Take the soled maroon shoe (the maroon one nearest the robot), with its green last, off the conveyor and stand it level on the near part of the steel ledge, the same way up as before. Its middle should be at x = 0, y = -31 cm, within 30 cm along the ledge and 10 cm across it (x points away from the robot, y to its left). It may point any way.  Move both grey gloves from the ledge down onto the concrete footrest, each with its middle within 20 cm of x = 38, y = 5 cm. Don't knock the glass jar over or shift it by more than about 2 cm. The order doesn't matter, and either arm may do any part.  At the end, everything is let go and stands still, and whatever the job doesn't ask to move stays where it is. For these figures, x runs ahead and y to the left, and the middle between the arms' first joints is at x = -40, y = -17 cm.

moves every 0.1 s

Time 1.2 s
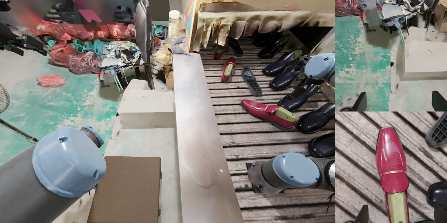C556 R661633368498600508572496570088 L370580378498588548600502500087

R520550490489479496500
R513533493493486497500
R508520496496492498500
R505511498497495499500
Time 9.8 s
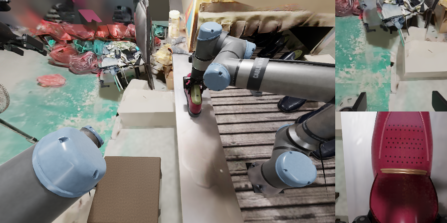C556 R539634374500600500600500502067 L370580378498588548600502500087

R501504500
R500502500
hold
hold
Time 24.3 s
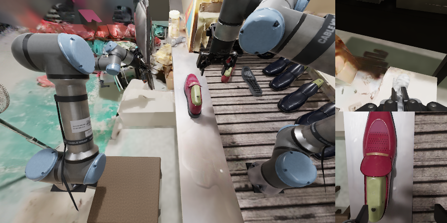C556 R551601370500600500600500502088 L469674462565573521530500405010

L478611472499488503491
L478611472498488503491
L478611472498488503491
L481607475498488503491
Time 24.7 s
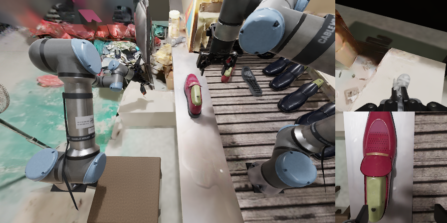C556 R551601370500600500600500502088 L464701456561575526539500408010

L485603478499489503491
L497590487499491502491
L508579495499493501491
L522565505499496501491
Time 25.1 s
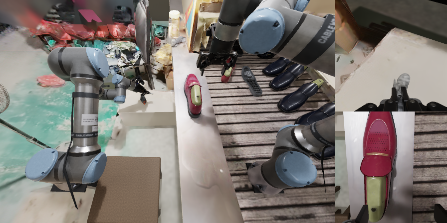C556 R551601370500600500600500502088 L462723453557576530547500412010

L533555513
L540547518
L543543521
L545541522
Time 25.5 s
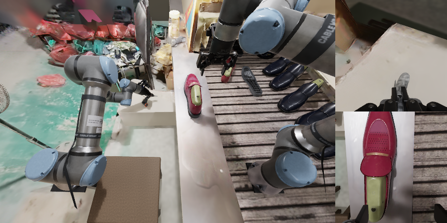C556 R551601370500600500600500502088 L470734457556577531548500412009

L545539523
L539534520
L533529516
L523521510
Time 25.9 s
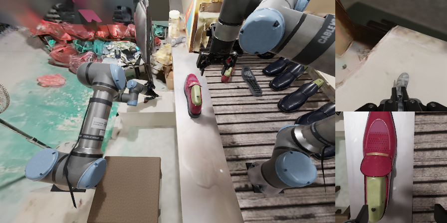C556 R551601370500600500600500502088 L480742463556577531548500412009

L514514506
L508509502
L504506500
L502505499
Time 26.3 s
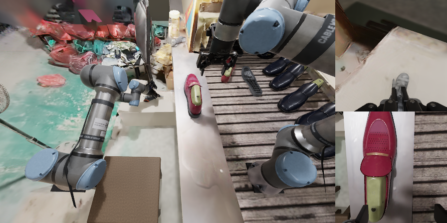C556 R551601370500600500600500502088 L483744464556577531548500412009

L501504498
L500503498
L500502499
hold
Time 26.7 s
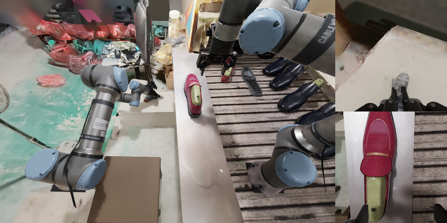C556 R551601370500600500600500502088 L483745464556577531548500412009

hold
hold
hold
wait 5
L500499500500500500540
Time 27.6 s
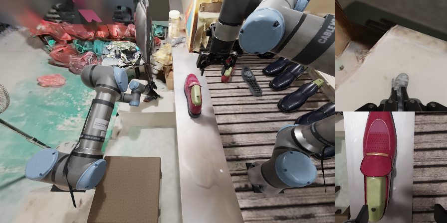C556 R551601370500600500600500502088 L483745463556577531548500412009

L500498500500500500540
L500498500500500500540
L500498500500500500540
L500499500500500500540
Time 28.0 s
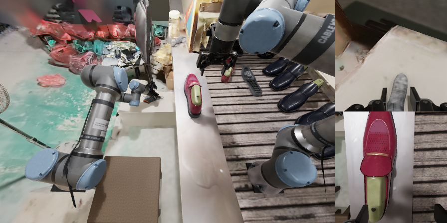C556 R551601370500600500600500502088 L483744464556577531548500412042

L500499500500500500538
L500500500500500500523
L500500500500500500523
L500491499500500500516
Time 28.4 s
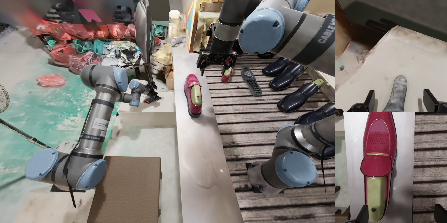C556 R551601370500600500600500502088 L483744464556577531548500412070

L500482498
L500458498500499500500
L500437499501498499500
L501417504501496498500
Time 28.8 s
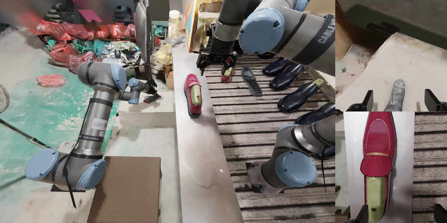C556 R551601370500600500600500502088 L483736463556577531548500413072

L502403508502493497500
L504395514503491497500
L504391519504488496500
L505389522504487496500
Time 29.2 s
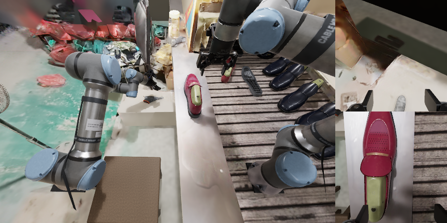C556 R551601370500600500600500502088 L483711467556574537554501416072

L505388525505486495500
L505388525505486495500
L505388526505486495500
L505387526505486495500
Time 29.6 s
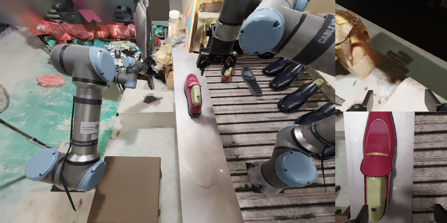C556 R551601370500600500600500502088 L485685473554571546564501423072

L505387527505486494500
L506386528505486494500
L508387529505486494500
L517390532504486495500
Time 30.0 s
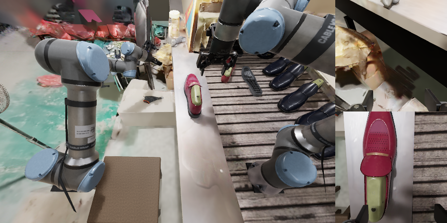C556 R551601370500600500600500502088 L486658479551566555573501431072

L525393536504487495500
L540405542503489496500
L553417547503491496500
L560437546502494497500
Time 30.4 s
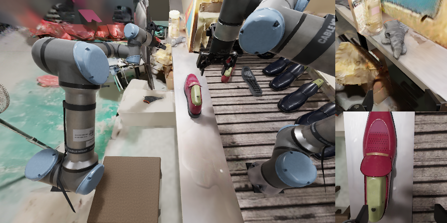C556 R551601370500600500600500502088 L494634489548563562579500439072

L563457544501496498500
L555473535
L546484528
L531492518
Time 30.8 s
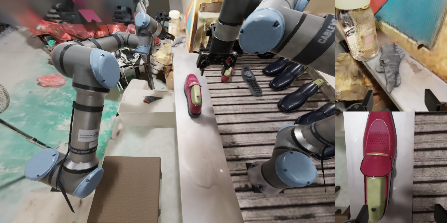C556 R551601370500600500600500502088 L507625498547562563580500441072

L519497511
L511500506
L506502503
L503502501
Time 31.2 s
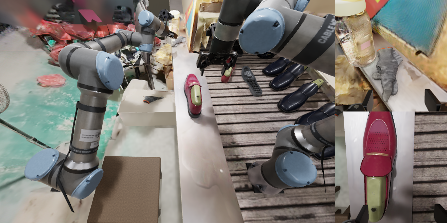C556 R551601370500600500600500502088 L511624500547562563581500441072

L502502501
hold
hold
hold
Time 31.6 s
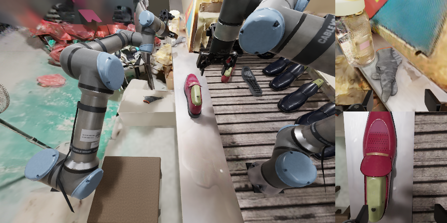C556 R551601370500600500600500502088 L511625501547562563581500441072

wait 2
L501504505
L503508511500499500500
L508517526500497500500
L512525540500496500500
L515533544500495500500
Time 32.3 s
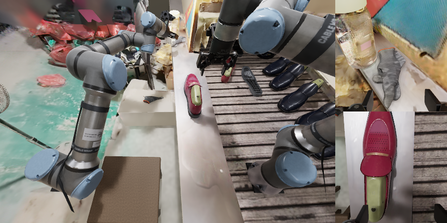C556 R551601370500600500600500502088 L513628506546562564582500442072

L516538545500496500500
L514541538500497500500
L512543531
L509539522
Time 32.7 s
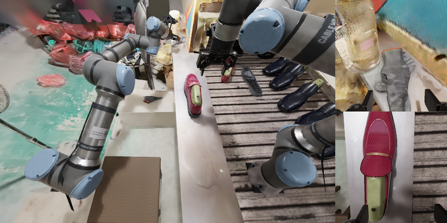C556 R551601370500600500600500502088 L516638515544562565583500445072

L507534515
L505524509500499500460
L503515505500499500460
L502508502500499500460
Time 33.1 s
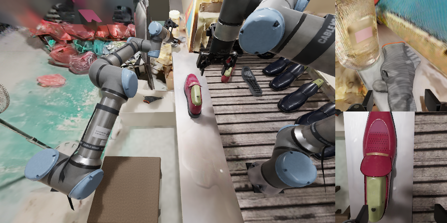C556 R551601370500600500600500502088 L518645518543562565584500445066

L501504501
L501502501501500500460
L501501500501500500460
L501502500500500500468
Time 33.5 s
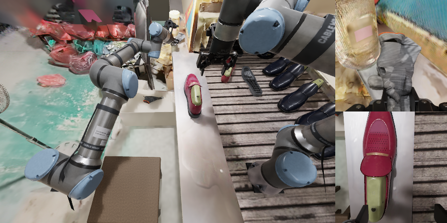C556 R551601370500600500600500502088 L518645518543561566584500445032

L501501500500500500468
L500498500500500500469
L500494500500500500469
L500490499500500500469
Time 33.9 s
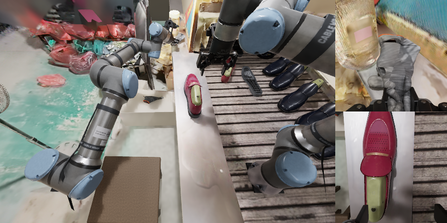C556 R551601370500600500600500502088 L518645519543561566584500445031

L500486498
L498479490
L495472481
L492467469
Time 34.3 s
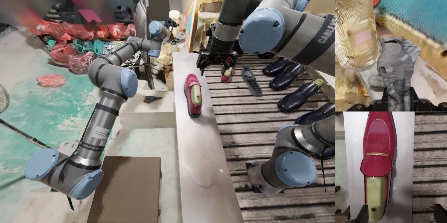C556 R551601370500600500600500502088 L518642517543562566584500445031

L490463460
L490466461
L491470465
L494477475
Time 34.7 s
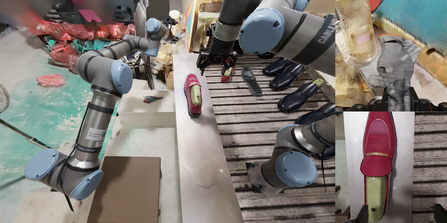C556 R551601370500600500600500502088 L516635508543562566584500445031

L496484484
L498489491
L498492496
L499493498
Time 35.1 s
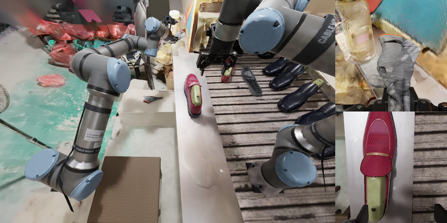C556 R551601370500600500600500502088 L515633505543562566584500445031

L499494499
L499494499
L499496500
L499498500
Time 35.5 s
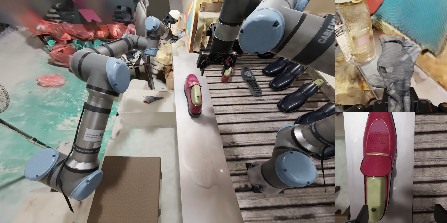C556 R551601370500600500600500502088 L515632505543561566584500445031

hold
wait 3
L493501495
L486500490
L468498475
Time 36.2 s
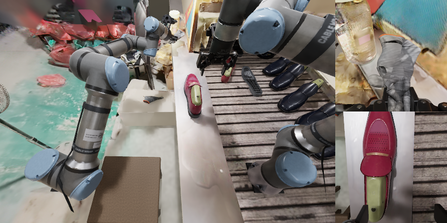C556 R551601370500600500600500502088 L513632504543561566584500446031

L453496463
L437496450
L426497441
L419506437499501501490
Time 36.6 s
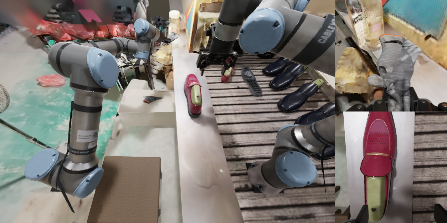C556 R551601370500600500600500502088 L500631493543561566584500446031

L416515436
L418534442498501502490
L421549449498501502490
L429567460497501502490
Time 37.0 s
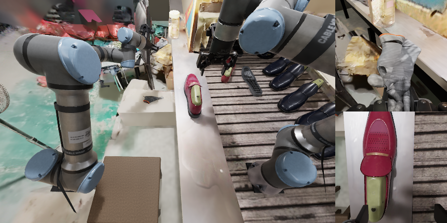C556 R551601370500600500600500502088 L480638480543563565583500445031

L436580469497501502490
L443589478496502502490
L448596483496502503490
L451601487496502503490
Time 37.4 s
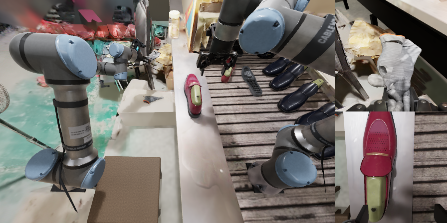C556 R551601370500600500600500502088 L465657474543565563583500444031

L453603489496502503490
L454604489496502503490
L454604490495502503490
L454605490495502503490
